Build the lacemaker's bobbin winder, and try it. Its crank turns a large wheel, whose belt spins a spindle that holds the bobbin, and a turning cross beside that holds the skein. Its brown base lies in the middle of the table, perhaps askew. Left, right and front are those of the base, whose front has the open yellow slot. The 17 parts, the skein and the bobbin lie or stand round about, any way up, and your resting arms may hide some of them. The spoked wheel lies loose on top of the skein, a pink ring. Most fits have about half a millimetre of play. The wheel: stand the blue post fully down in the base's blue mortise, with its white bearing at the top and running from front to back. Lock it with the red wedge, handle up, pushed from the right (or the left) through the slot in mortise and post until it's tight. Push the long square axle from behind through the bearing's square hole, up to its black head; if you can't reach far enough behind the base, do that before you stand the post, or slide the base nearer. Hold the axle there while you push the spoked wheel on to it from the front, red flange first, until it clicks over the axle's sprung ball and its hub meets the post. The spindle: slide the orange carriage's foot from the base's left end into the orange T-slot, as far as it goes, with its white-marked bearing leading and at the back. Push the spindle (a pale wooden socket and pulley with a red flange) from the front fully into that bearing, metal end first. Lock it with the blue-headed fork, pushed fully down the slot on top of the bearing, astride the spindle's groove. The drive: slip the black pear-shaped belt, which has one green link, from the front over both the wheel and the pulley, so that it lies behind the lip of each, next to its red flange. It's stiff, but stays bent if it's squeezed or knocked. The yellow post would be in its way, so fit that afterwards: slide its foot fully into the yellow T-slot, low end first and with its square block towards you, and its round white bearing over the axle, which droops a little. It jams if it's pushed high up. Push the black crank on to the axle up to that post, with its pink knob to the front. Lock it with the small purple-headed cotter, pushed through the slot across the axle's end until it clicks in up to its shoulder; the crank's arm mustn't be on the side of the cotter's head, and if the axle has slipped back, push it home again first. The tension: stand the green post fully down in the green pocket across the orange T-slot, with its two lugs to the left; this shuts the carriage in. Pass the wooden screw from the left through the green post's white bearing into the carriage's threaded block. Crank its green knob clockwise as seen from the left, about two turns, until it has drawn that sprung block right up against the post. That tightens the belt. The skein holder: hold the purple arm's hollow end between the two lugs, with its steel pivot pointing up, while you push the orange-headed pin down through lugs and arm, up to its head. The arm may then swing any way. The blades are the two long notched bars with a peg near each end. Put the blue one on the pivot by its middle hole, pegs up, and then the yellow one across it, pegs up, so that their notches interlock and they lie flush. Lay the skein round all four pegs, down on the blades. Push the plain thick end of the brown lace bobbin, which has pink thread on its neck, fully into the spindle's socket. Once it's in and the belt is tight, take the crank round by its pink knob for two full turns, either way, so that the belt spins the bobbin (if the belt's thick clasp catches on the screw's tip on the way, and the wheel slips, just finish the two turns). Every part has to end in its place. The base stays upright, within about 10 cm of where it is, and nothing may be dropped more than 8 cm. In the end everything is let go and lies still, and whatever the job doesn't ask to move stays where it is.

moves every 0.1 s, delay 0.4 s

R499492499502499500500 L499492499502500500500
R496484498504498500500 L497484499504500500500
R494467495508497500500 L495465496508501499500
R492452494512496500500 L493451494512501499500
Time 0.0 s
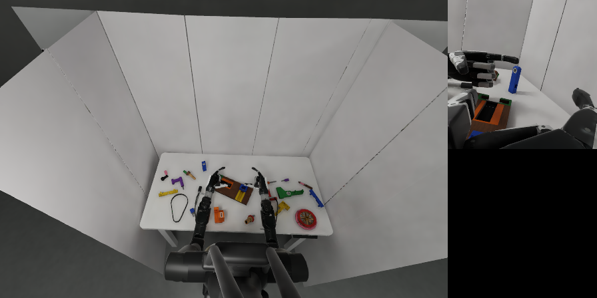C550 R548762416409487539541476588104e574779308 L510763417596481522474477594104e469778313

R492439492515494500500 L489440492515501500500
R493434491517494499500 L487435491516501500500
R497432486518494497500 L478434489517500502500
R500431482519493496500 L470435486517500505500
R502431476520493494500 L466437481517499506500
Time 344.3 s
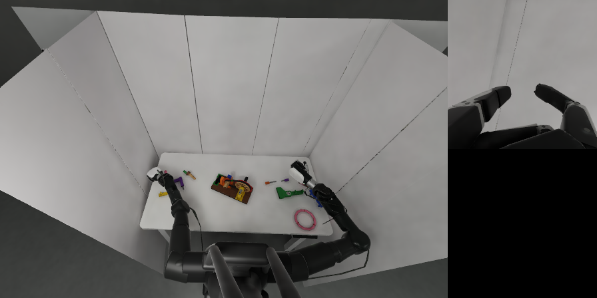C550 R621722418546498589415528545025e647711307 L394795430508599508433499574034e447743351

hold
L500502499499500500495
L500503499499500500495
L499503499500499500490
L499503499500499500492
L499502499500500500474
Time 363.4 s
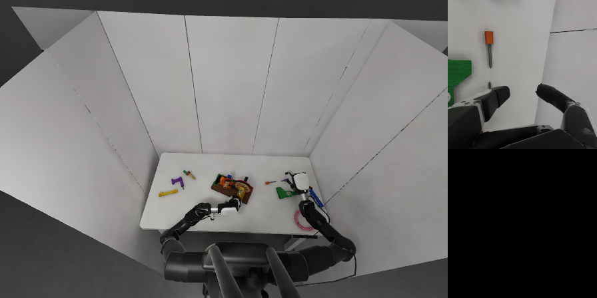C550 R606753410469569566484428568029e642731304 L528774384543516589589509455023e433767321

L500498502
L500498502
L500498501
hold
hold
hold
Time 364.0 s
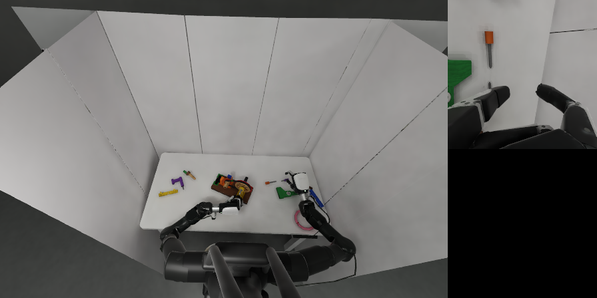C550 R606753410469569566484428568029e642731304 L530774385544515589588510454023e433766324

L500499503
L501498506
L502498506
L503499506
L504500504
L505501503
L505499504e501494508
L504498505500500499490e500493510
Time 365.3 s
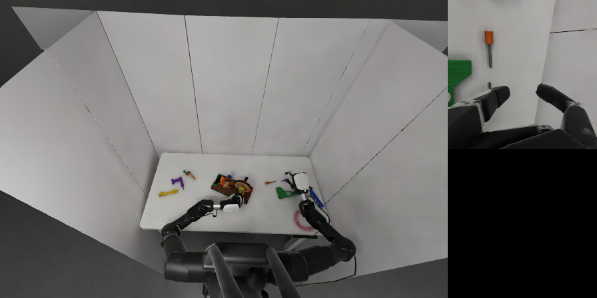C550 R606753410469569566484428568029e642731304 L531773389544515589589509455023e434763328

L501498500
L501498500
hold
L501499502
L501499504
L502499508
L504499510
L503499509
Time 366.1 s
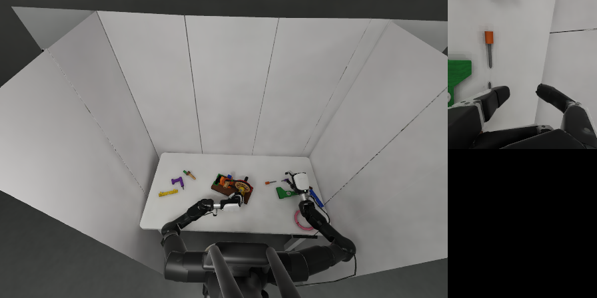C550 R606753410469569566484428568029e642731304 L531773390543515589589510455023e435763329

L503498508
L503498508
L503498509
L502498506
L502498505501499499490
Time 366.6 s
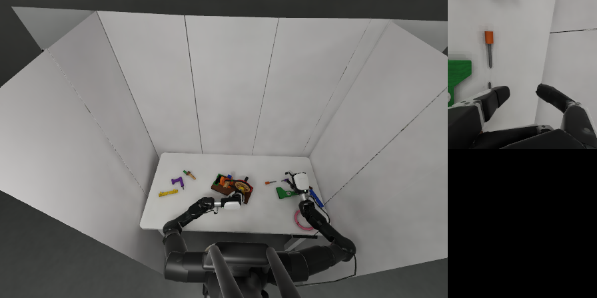C550 R606753410469569566484428568029e642731304 L532774393543515589589510455023e437762331

L501498505
L501499504e500496505
L500499503e499496504
L500499502
L499498502
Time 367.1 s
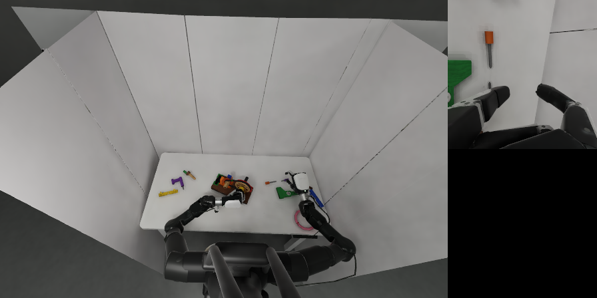C550 R606753410469569566484428568029e642731304 L533773395543515589589510455023e438761333

L499498502
L499499502
L499499502
L499499502
L499499502
L499499502
L499498502
L500499502
L500499502
hold
L499499501
hold
L500499501500500500520
L500500500500500500520
L500500500500500500515
L501501498500501500505
hold
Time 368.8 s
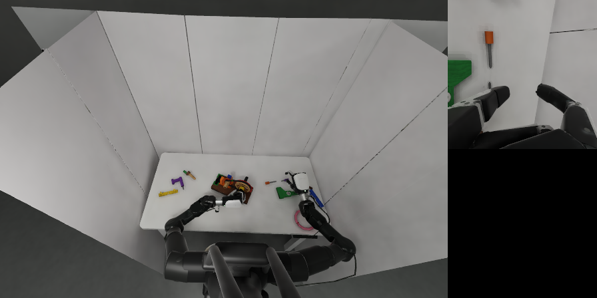C550 R606753410469569566484428568029e642731304 L534773395544515589589509455023e439761334

hold
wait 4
L500500495
L499499491
L498494483
L496493476498500501500
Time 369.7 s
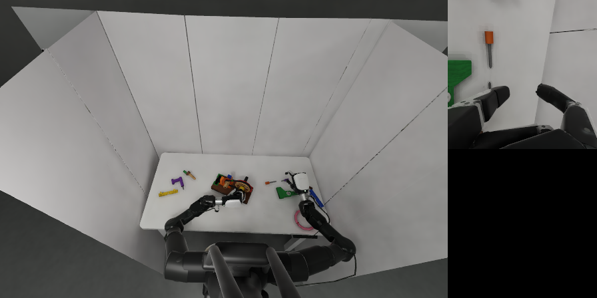C550 R606753410469569566484428568029e642731304 L534773396544514589589509455031e438761334

L484490476497497499500
L472486479497495498500
L451483489496491497500
L436483497495489496500
L426483503495487496500
L422485505495485496500
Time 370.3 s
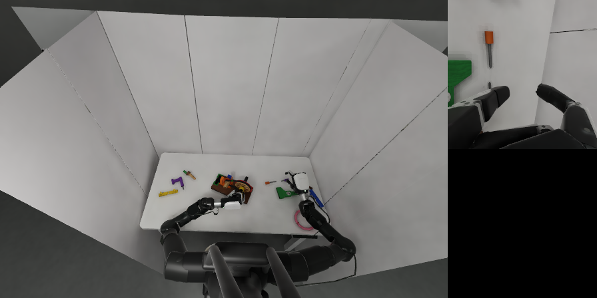C550 R606753410469569566484428568029e642731304 L531765390541513590591507458031e432760330

L421487505495485495500
L421489504495485495500
L421491505494485496500
L421492505494485496500e468474467
L421493505494485496500
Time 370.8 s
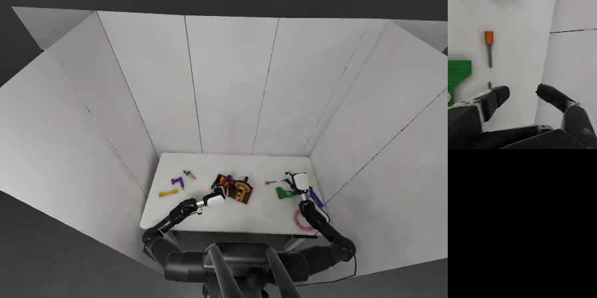C550 R606753410469569566484428568029e642731304 L500753393523516596597494478031e413755318

L420495506494485496500
L420496506494485496500
L421497506494484496500
L426500505494485496500
L431502504494487496500
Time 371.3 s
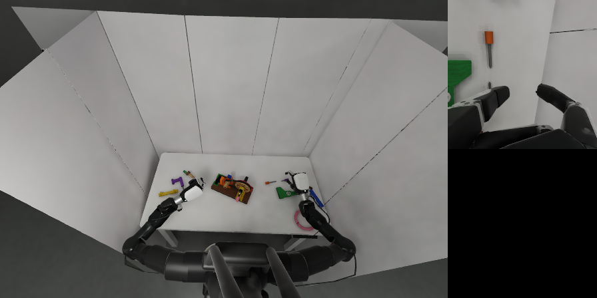C550 R606753410469569566484428568029e642731304 L463744400500523597598481504031e398745305

L450505502495491498500
L467506500496494499500
L487508498497498499500
L497509497
L501508497
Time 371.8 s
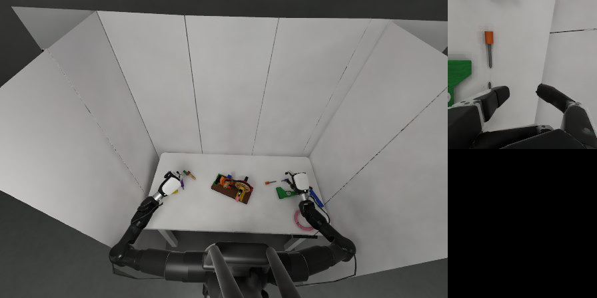C550 R606753410469569566484428568029e642731304 L428739406479530593592473529031e391736297

L502507497
L502507497
L502507497
L502506498
L501504499
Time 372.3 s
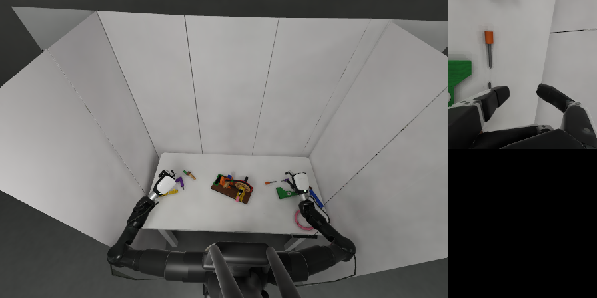C550 R606753410469569566484428568029e642731304 L422739406476532592590472533032e390735296

L501502499
hold
hold
hold
hold
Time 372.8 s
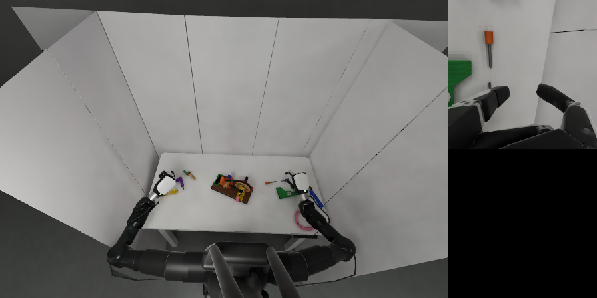C550 R606753410469569566484428568029e642731304 L422740406476533591590473533032e390735295

hold
R504504504496501498500
R507509507493502496500
R512519515487503491500
R514528522481504488500
R520533528477505485500
R522532533475506483500
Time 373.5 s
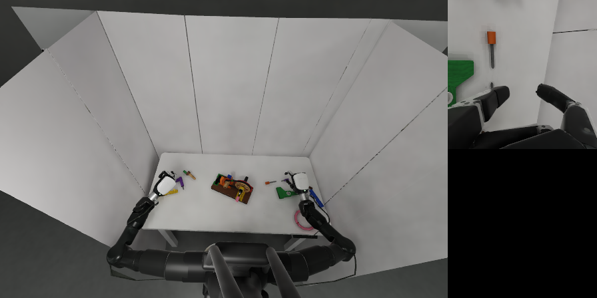C550 R606754410469571563483431570029e642731305 L422741406476533591590473533032e390735295

R521531534475506482500
R517528535477505483500e469495551
R512525531482503487500e466500546
R508525526485503491500
R505524517490502493500
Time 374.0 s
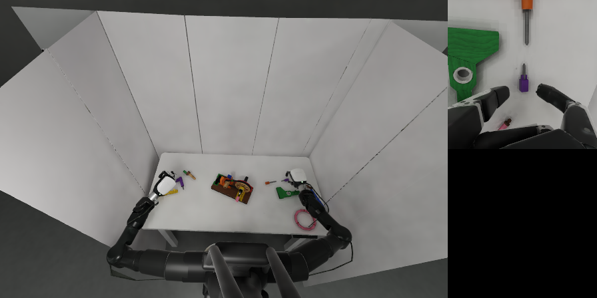C550 R616773419492595530479469593029e638726317 L422741406476533591590473533032e390735295

R502522511496501496500
R500516505
R500512502
R501506501
R500503500
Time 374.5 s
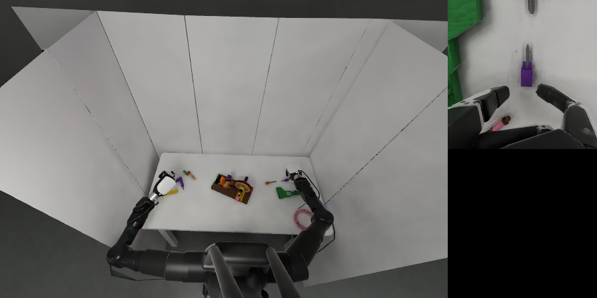C550 R622787429510600502481500598029e626726335 L422741406476533591590473533032e390735295

hold
hold
hold
R500504500
R500506500
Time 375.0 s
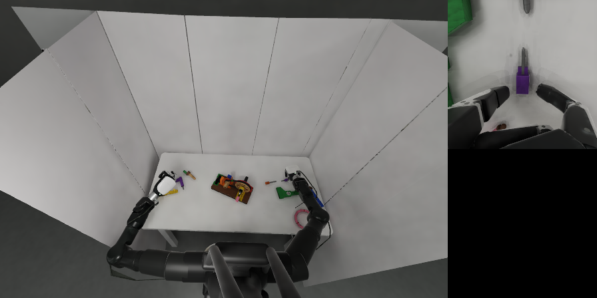C550 R622791430510599501482501598029e623729338 L422741406476533591590473533032e390735295

R500508499
R500509499
R500509499
R500508499
R500507499
R501506500
R500504500
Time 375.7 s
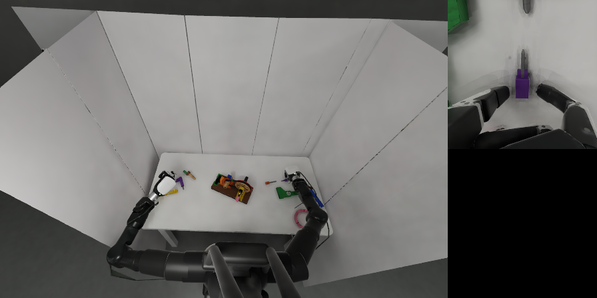C550 R622793430510599502482500598029e622730338 L422741406476533591590473533032e390735295

R500502500
hold
hold
hold
hold
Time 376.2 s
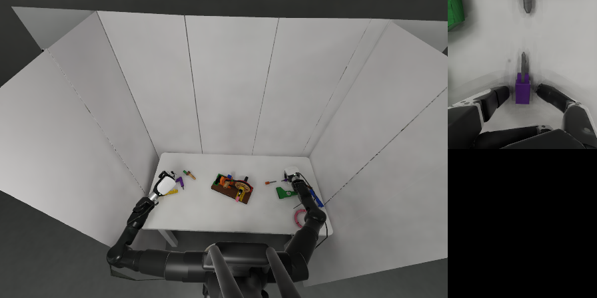C550 R623795430510599502482500598029e621731338 L422741406476533591590473533032e390735295

hold
R500501500499500500493
R500501501499500500493
R501502501500500500489
R501502500500500500491
R501501500500500500482
R501501500500500500485
R501500500500500500489
R501500500500500500489
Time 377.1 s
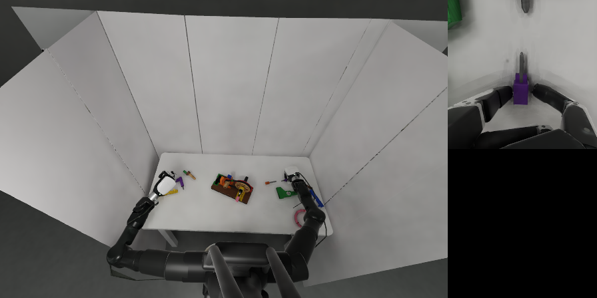C550 R623796431510599501481501598019e620731339 L422741406476533591590473533032e390735295

R501500500500500500489
hold
hold
hold
hold
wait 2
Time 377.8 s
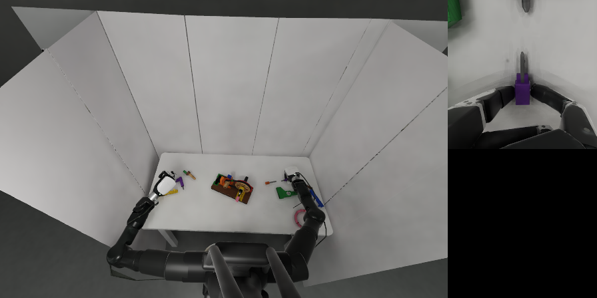C550 R623796431510599502481500598015e620731339 L422741406476533591590473533032e390735295

R501496500
R501492500500501500490
R501483500
R500475500
R501466498502500501490
R500461496504500501490
R497456489507500502490
R493453483509500504490
R490451477512499505490
R489450474514499505490
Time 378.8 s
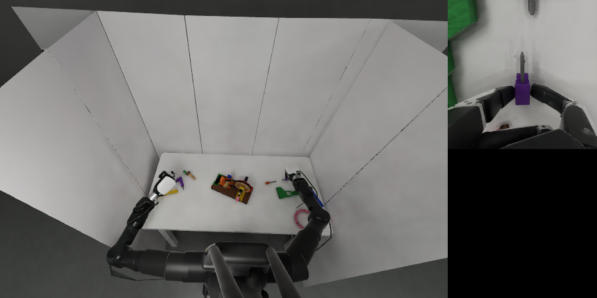C550 R622789429511599501481501598015e625727336 L422741406476533591590473533032e390735295

R488452475515499505490
R488454477515499505490e519503467
R485459480515499506490e509530467
R482464481515499508490
R479467484519499511490
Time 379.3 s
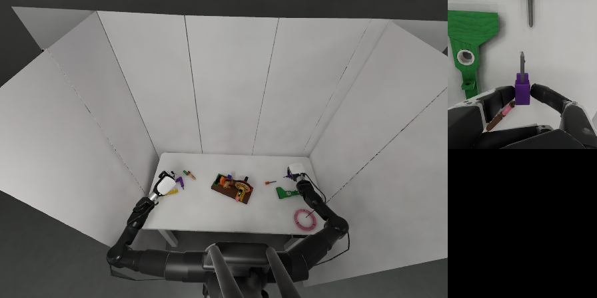C550 R617766421505598520482482597015e637722323 L422741406476533591590473533032e390735295

R474467487523498512490
R475475495524499512490e475556485
R477483503524499512490e467555492
R481496505516499510490
R488504505508499507490
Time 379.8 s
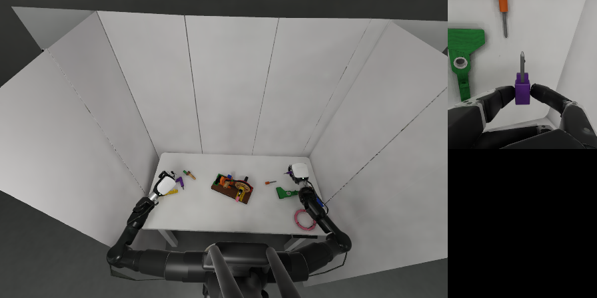C550 R609745414497587550481451585015e639734310 L422741406476533591590473533032e390735295

R494502503504500504490
R499498502e490511500
R501497501e493507500
hold
hold
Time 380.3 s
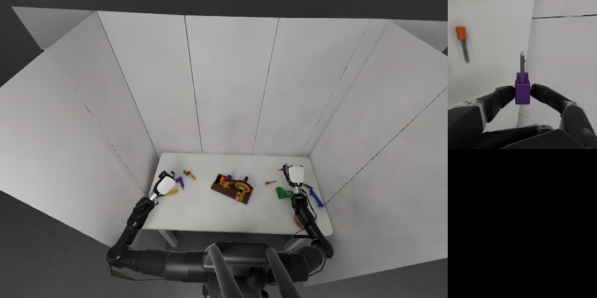C550 R600739416486568572487426566015e628752307 L422741406476533591590473533032e390735295

R500498500
R501497500
hold
hold
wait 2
R495496497500499496490
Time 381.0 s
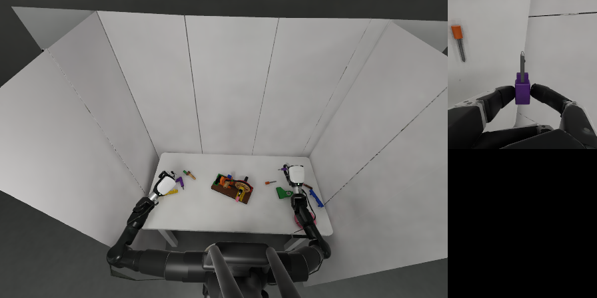C550 R600739416486566574488425565015e627754308 L422741406476533591590473533032e390735295

R490491495501499493490
R476484490505499486490e493505504
R465480487507498479490e489508507
R452483483507496478490
R445488481508495475490
R443494479508495474490e482511510
R444499479508496473490e476517509
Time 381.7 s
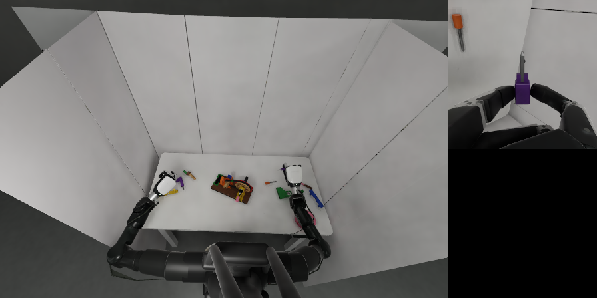C550 R597735414499566575476427564015e626755308 L422741406476533591590473533032e390735295

R443507479507496473490
R442513478507495473490
R441520478507495472490e475516504
R441526478507495471490e472518503
R443534479505496472490
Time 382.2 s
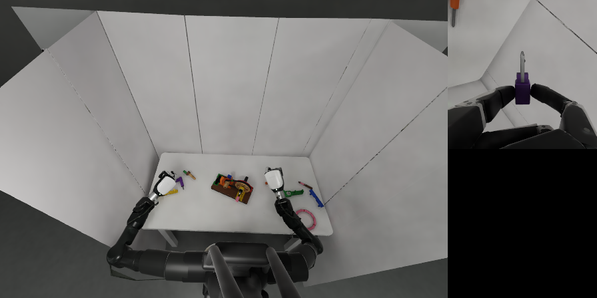C550 R574731406527549583440441554015e619759313 L422741406476533591590473533032e390735295

R446539479505496472490
R452542481504497476490
R458543483502497479490
R471534488501498486490
R481524492500498491490e497496510
